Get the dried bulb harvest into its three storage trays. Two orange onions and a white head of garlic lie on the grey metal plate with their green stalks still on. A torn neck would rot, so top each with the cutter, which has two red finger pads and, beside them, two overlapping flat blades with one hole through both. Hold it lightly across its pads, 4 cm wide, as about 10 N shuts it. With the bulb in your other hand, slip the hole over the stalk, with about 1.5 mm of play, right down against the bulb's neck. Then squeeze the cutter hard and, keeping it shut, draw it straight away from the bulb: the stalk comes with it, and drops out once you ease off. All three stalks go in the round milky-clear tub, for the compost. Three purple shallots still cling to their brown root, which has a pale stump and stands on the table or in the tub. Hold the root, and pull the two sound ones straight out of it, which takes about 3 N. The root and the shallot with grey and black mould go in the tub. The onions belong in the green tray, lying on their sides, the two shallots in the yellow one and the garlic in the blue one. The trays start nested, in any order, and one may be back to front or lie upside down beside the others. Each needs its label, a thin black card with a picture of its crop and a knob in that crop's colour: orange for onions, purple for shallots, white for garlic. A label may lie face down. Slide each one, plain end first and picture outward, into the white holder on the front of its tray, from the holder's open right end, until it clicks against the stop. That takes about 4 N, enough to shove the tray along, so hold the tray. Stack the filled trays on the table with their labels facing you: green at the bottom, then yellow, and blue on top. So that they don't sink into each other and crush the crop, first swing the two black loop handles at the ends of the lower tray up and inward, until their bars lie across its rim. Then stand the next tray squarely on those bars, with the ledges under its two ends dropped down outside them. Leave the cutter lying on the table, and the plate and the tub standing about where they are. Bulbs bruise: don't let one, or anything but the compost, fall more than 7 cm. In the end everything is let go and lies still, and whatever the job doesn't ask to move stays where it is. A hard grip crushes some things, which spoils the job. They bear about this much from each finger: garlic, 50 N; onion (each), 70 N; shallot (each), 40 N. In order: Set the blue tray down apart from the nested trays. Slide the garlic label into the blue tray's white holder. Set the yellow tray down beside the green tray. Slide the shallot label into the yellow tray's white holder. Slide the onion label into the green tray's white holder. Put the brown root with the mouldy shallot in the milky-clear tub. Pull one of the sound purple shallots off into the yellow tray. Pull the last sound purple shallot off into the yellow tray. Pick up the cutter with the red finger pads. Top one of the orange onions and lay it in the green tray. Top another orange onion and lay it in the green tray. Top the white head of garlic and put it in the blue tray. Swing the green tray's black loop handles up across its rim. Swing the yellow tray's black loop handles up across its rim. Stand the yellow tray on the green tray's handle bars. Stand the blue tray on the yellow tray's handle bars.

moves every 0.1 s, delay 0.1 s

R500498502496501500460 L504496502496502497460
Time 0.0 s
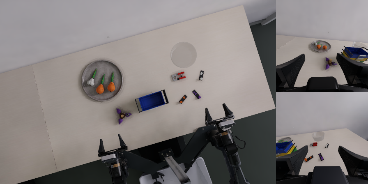C588 R608822243474525593596514523099 L462822201476526594596490527099

R501496504492502499460 L509492504493504494460
R499492511484503498460 L517483512485508489460
R499489518477504497468 L524476518479511485460
R497492528473506497481 L529475528475510484463
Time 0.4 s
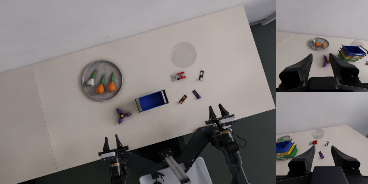C588 R607821246476540588597516519038 L466818204485541590596485523034

R496496534472507496494 L531478535472509485481
R494506541471508496500 L533487542471505488495
R493512544472508495500 L534493546471502492500
R492524548472508495500 L539504549471500497500
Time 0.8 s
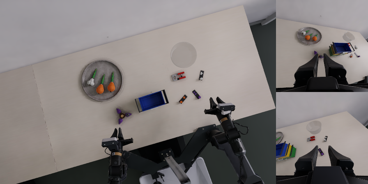C588 R605822258485568571599516506032 L477812217502569572595477520016

R492532549471508495500 L544512550472499500500
R493544548471509494500 L548522548474497504500
R494553546471509494500 L550529545476496506500
R496559539475509494500 L548535537481495508500
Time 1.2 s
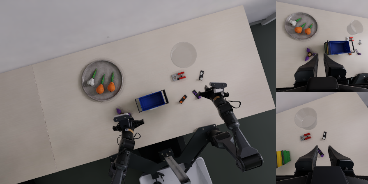C588 R601836274496589545599508494032 L494819234499589546596487526016

R498562534477509494500 L544538531485495509500
R500549522484507496500 L530532520490496507500
R503535514491505497500 L517524513495498505500
R504517507496503499500 L507512506498499503500
